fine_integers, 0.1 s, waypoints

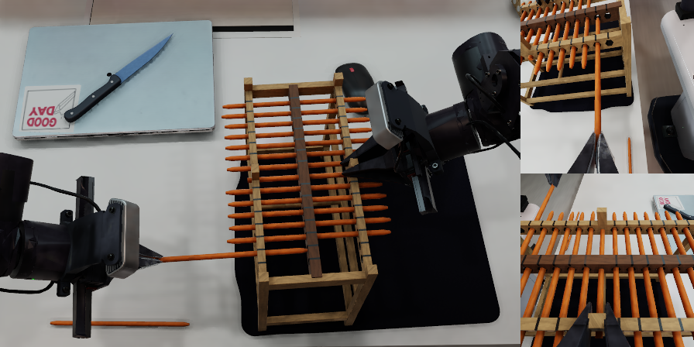R 360 -134 201, -2 86 -51, 100 1 -1, 12. L 257 110 191, 11 -81 -58, -98 -1 -18, 5. Camera 0 2 830, 49 -3 -87, -6 -100 1
35953,-13427,20073,-15791,-15928,-8905,1190,25677,10997,19109,16294,-17681,10229,459

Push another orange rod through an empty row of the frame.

35946,-13418,20072,-15889,-15768,-8932,0,25429,7761,19160,16103,-17531,10336,0
